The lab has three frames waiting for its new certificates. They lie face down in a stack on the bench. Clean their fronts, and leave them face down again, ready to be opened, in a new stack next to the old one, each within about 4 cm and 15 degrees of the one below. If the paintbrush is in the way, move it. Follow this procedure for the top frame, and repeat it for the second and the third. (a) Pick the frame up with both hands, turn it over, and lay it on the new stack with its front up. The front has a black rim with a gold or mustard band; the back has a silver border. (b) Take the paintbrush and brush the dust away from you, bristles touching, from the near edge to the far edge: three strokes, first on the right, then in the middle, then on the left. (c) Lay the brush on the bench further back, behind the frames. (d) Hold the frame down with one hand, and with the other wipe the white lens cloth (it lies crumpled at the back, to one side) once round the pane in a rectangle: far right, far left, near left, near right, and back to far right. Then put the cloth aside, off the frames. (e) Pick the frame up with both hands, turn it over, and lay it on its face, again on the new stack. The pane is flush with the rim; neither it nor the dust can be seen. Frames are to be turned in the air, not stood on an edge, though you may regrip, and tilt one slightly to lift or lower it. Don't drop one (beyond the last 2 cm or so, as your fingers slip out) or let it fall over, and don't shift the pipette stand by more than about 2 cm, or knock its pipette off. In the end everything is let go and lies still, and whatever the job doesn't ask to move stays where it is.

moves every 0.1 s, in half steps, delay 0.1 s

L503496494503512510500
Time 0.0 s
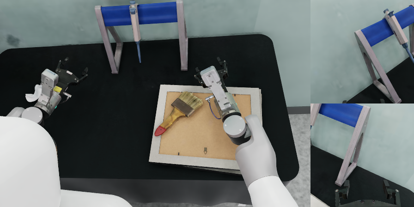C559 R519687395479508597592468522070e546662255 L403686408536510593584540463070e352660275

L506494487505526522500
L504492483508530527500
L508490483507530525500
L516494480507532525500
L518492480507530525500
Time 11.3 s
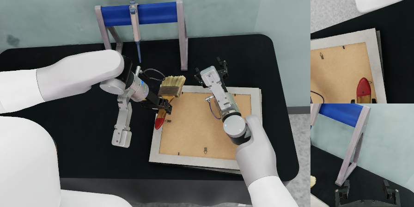C559 R519687395479508597592468522070e546662255 L481690356536593509409532527036e382616328

L483484510487466479490
L481484511488468481490
L479484513488468481490
L480482515488468481490
L476484515486466482490
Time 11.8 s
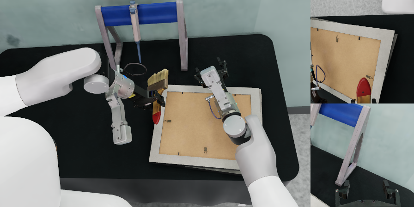C559 R519687395479508597592468522070e546662255 L476686359548587511413549495036e371620324

L476484515486466482490
L472486518488466481490
L472486520488468481490
L468486520486468482490
L467486522486466484490
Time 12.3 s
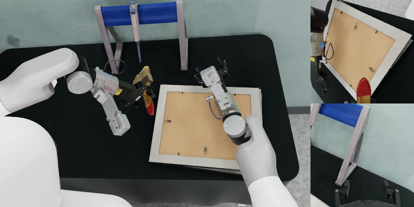C559 R519687395479508597592468522070e546662255 L469682363558580516428559464036e360624319

L465488525486466484490
L465488525486466484490e468520470
L461490527486466484490e470520470
L463488525484466484490
L459490529484466484490
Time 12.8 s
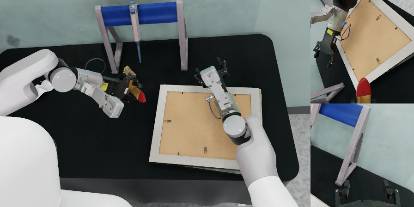C559 R519687395479508597592468522070e546662255 L460679369563574524453561436036e352627312

L458490532486466484490
L454492532486466486490
L454492532486466486490
L452492536486466486490
L450494537484466486490
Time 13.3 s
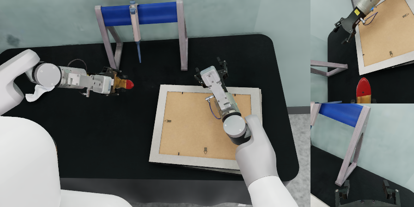C559 R519687395479508597592468522070e546662255 L450677377564569533483555418036e345629306

L449496541484464488490
L447496543486464488490
L447496541486464488490
L445500543484464488490
L445500545484464488490
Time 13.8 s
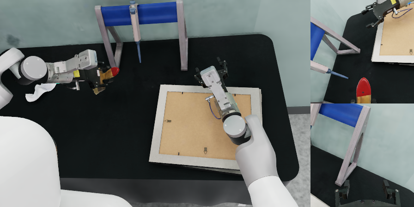C559 R519687395479508597592468522070e546662255 L437676386560568543516542411036e342630302

L444500548486464488490
L443500546487464490490
L441504546487464490490
L446504547487464490490
L446506549487464490490
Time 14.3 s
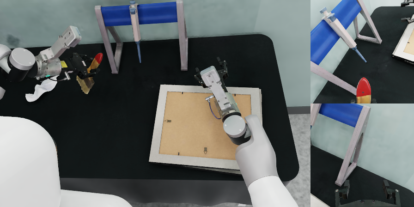C559 R519687395479508597592468522070e546662255 L423677398551569552548527417036e342633300

L450504549487464490490
L448506547487462490490
L450508547489462489490
L452512547489462491490
L454514546489462491490
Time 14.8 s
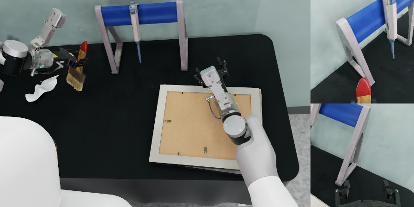C559 R519687395479508597592468522070e546662255 L409679410538571559575513435036e346637302

L457514544489462491490
L461516539491462491490
L466518537491462491490
L472522532491462493490
L476524529493462493490
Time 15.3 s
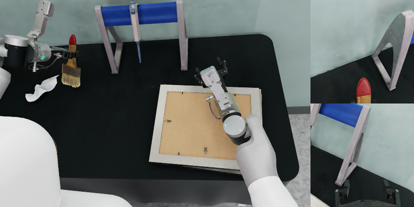C559 R519687395479508597592468522070e546662255 L398683420521575563593504464036e356643305

L486528520495460495490
L493530511495460495490
L509544509497478494490e529510506
L508556513498494496490e501490510
L492560517
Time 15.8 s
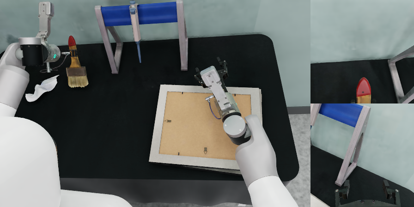C559 R519687395479508597592468522070e546662255 L396691425507576564600498491036e369649307

L496556519
L502560516
L502564514
L502562514
L502560514
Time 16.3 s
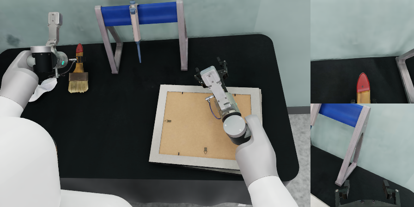C559 R519687395479508597592468522070e546662255 L395705430506576564600499492036e372647311

L502560514
L502560516
L501540510
L500520502
L500508498500500500521
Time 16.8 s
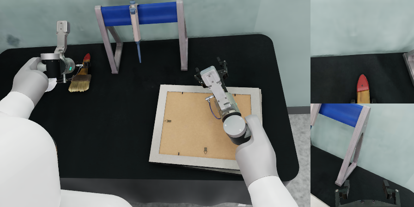C559 R519687395479508597592468522070e546662255 L395717433506576564600499492036e380643316

L499506496500500500521
L499506496498500502519
L500502500500500502505
hold
hold
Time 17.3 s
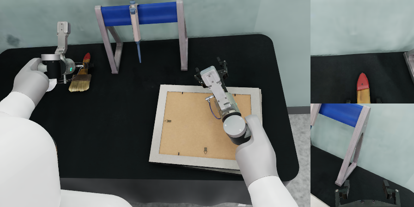C559 R519687395479508597592468522070e546662255 L395718433506577564600500492055e379644316

hold
L499452492500500500514
L498404484500500500514
L497424494504502498509
L500472500
L498502496
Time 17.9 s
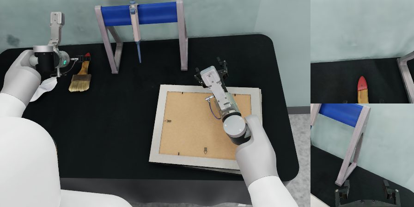C559 R519687395479508597592468522070e546662255 L395706431506576564600500491068e373645312

hold
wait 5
R500500500505492489500 L502492500503514508500
R500500500507482479500 L504484498506528513500
R504502499509480475500 L501480496508534517500
R506500499509480475500 L503480496509536519500
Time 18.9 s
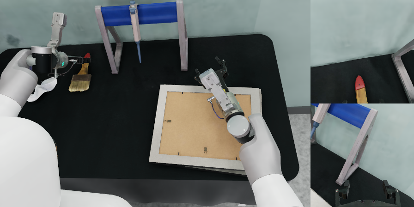C559 R518687395472506596587459528070e548661256 L396704430511575565597505478068e369644312

R504502498509480473500 L507482491509536519500
R506500499509480473500 L509480489508536517500
R506500499509480475500 L512482484508536517500
R508500499509482475500 L514484482508536517500
R508500497509482473500 L519486477508536517500
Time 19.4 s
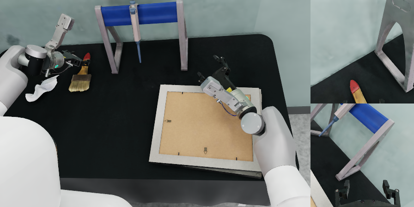C559 R519687394456507589568438539070e552656260 L399700427521573565583521449068e359639310

R505500495509480473500 L519484477508536517500
R507500495509480473500 L525486475508536517500
R509500495509482473500 L527486472508536517500
R511498494509482473500 L532488468508536517500
R511498493509482473500 L532488466508536515500
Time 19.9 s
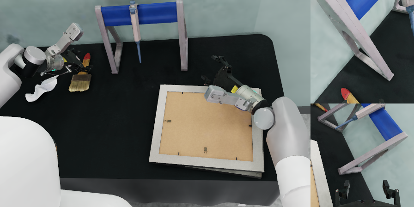C559 R519687392442512581543421543070e556652265 L406696420532572561559536428068e353635309

R511498493509482473500 L536488463508538515500
R511498493509482473500 L534490463508536515500
R513498492509482473500 L537490459508536515500
R513496490509484473500 L541492456508536515500
R515496488509484473500 L543492456508538515500
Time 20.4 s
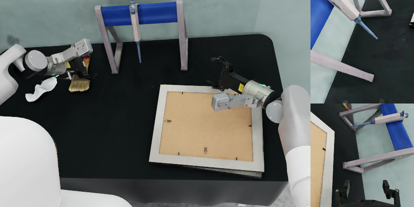C559 R521687390434522571515410542070e558647268 L415693410541573554528547416068e348630308

R512496486509482473500 L544492454508538515500
R512496486506482471500 L546492452508536515500
R514496486506484471500 L548494449508536515500
R514496482509482473500 L550494447510538515500
R514496480509482473500 L550496447508538515500
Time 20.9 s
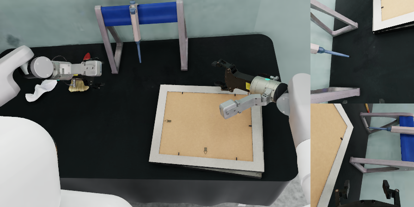C559 R524687385430536562484408536070e562642269 L427692398548576545492554416068e346627308

R516496480509484473500 L551496445508536513500
R514494480509484473500 L554496447508536513500
R508496487504490483500 L536498465505524507500
R508496485504490483500e518472498 L536498467505522507500
R513500478505486475500e521466493 L542500454508530513500
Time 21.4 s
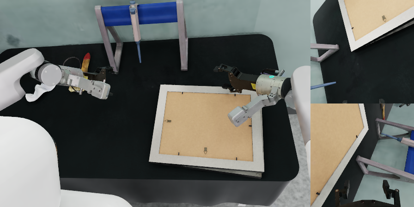C559 R527687381432547556461412527070e565637268 L438691386551578536465557426068e347624310

R512498484504490481500 L538500463505524509500
R510496483504490483500 L538500465505524507500
R513502474505486477500 L542502454507530511500
R512498482504490483500 L537500461505524507500
R511498478504490481500 L538500463505524507500
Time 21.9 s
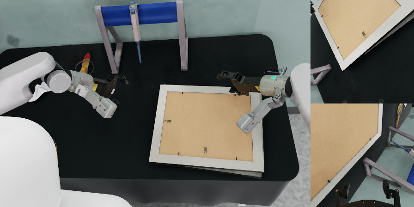C559 R531688376436558551443420519070e569631265 L447691376551581528444556439068e350623312

R516500470505486475500e518464484 L543502456508530513500e522506515
R511498478502490484500e515468490 L538500463505524507500e520508512
R515500474502490482500 L539500463505524505500
R520502465505486473500 L542504454507532511500
R515500474502490482500 L536502463505524509500
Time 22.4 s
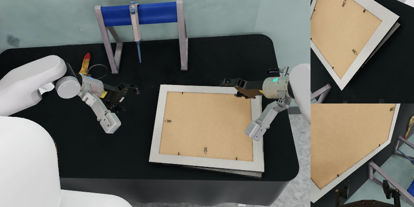C559 R535688369443567547428432510070e572625262 L455691367550584521428554457068e354624315

R512502470500490484500 L534502467505522509500
R521506457501486476500 L539506461507530511500
R529506446502486469500 L550508449510538513500
R528510440500486470500 L544510452510538513500
R530514434494486471500 L541510456510538513500
